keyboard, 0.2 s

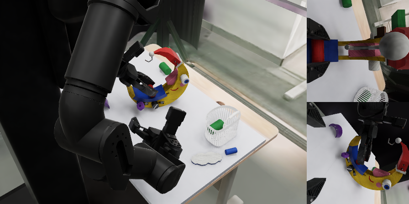R -12 795 752, -25 37 89, 88 46 5, 106. L 2 815 961, 72 68 17, 23 1 -97, 50. Camera 898, 0 68 73, 100 0 0

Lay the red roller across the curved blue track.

L> d1 w1 z18
